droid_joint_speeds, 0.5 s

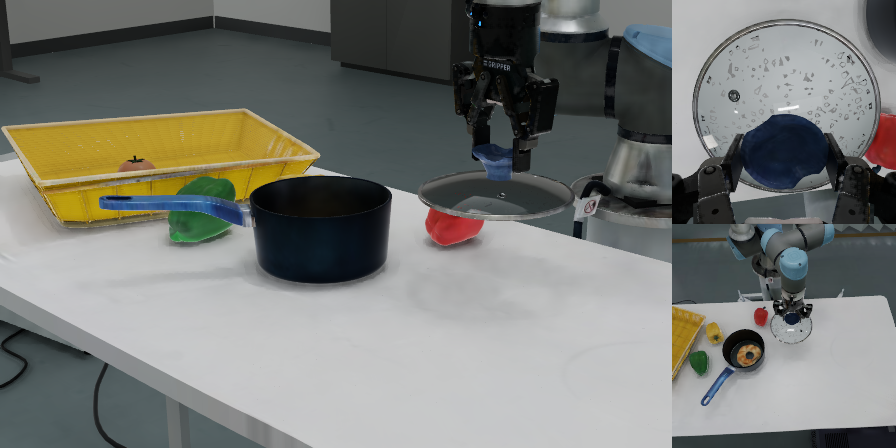R joints 146 -92 -113 -65 90 35, 378 313 154, 0 0 -100, 34 -94 0, 62. Camera 835 1411 479, -23 -92 -32, -97 24 -1

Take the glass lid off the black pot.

[-0.01, -0.21, -0.21, 0.42, 0.00, -0.01, 0.75]
